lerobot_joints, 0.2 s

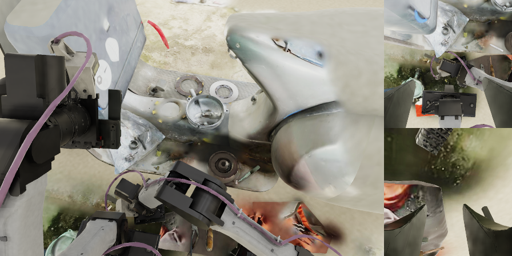R joints 72 154 92 -21 5 -36, 163 172 -188, 13 11 -99, 94 30 15, 47. L joints 6 53 97 -89 0 0, 144 245 349, 71 7 -70, 10 -100 0, 87. Camera -116 6 811, 54 10 -84, 18 -98 0
{"right_j1.pos": 72.5, "right_j2.pos": 153.5, "right_j3.pos": 92.4, "right_j4.pos": -20.9, "right_j5.pos": 5.3, "right_j6.pos": -35.6, "right_grip.pos": 54, "left_j1.pos": 5.6, "left_j2.pos": 53.3, "left_j3.pos": 97.1, "left_j4.pos": -88.6, "left_j5.pos": 0.2, "left_j6.pos": 0.0, "left_grip.pos": 100}

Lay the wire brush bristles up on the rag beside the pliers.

{"right_j1.pos": 74.3, "right_j2.pos": 159.2, "right_j3.pos": 102.9, "right_j4.pos": -24.8, "right_j5.pos": 7.8, "right_j6.pos": -22.0, "right_grip.pos": 55, "left_j1.pos": 5.6, "left_j2.pos": 53.3, "left_j3.pos": 97.1, "left_j4.pos": -88.6, "left_j5.pos": 0.2, "left_j6.pos": 0.0, "left_grip.pos": 100}
